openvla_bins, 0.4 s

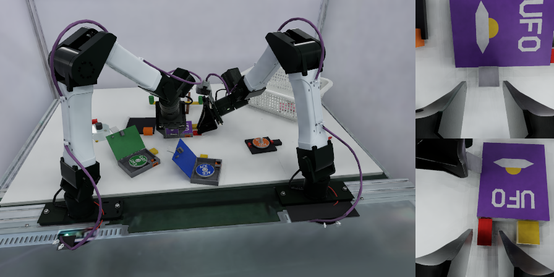R -31 -40 1079, -90 40 16, -10 -55 83, 31. L -123 -22 1046, -7 31 95, 99 -5 10, 45. Camera 607, 0 -83 -56

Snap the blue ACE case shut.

138 115 110 96 153 121 105 127 110 104 119 135 135 128
